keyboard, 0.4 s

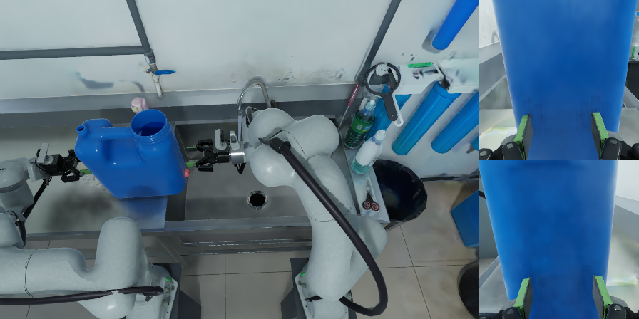R -227 986 628, -100 0 -7, -7 1 100, 65. L -612 987 600, 100 0 7, 7 0 -100, 66. Camera 1149, -2 85 53, 100 2 0

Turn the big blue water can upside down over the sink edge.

R> a2 s7 L> d1 s2 x1
